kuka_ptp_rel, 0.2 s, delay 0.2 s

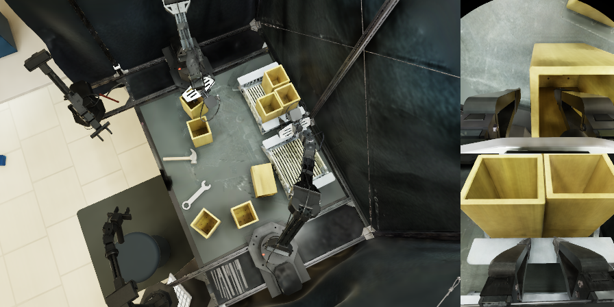R joints -42 27 7 79 35 -105, 289 38 100, -1 84 -54, 100 3 2, 30. L joints -10 -27 52 2 67 -23, -22 290 99, 0 1 -100, -97 -26 0, 39. Camera -143 -323 1426, 10 22 -97, 91 -41 0

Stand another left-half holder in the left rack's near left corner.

R: PTP_REL {A1 0.01, A2 -0.01, A3 -0.07, A4 -0.12, A5 0.01, A6 0.15}
R: GRIP(30.2)
L: PTP_REL {A1 0.54, A2 -0.15, A3 -0.33, A4 -0.01, A5 0.44, A6 0.10}
L: GRIP(0.0)
